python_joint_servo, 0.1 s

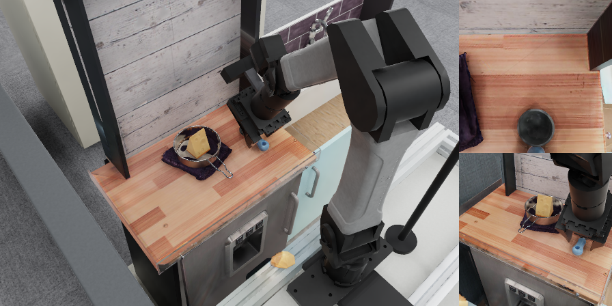R joints -18 94 47 -16 -9 -16, 312 -84 18, 48 1 -88, 1 -100 -1, 49. Camera -122 342 706, 50 -39 -77, -62 -78 0
arm.servo_j([-0.309, 1.633, 0.818, -0.275, -0.157, -0.276])
arm.gripper.move(0.049)

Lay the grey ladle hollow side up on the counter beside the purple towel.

arm.servo_j([-0.309, 1.610, 0.844, -0.292, -0.155, -0.275])
arm.gripper.move(0.048)
